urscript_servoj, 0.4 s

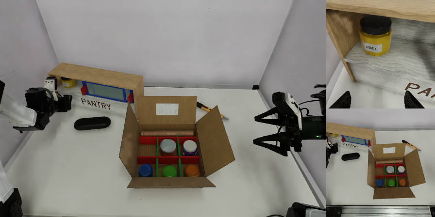R joints -11 56 58 -72 -64 -69, 190 -279 274, 31 85 -42, -94 33 0, 85. L joints 6 112 48 45 5 0, 509 436 101, 95 1 -32, 2 -100 3, 68. Camera -183 -18 678, 74 0 -67, 2 -100 2
servoj([-0.1859, 0.9772, 1.0041, -1.2564, -1.1108, -1.2003]) # right
rq_move(25) # right
servoj([0.0976, 1.9629, 0.8463, 0.7842, 0.0854, -0.0063]) # left
rq_move(72) # left

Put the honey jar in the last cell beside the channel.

rq_move(24) # right
servoj([0.1089, 2.0038, 0.9305, 0.8064, 0.0985, 0.0199]) # left
rq_move(71) # left
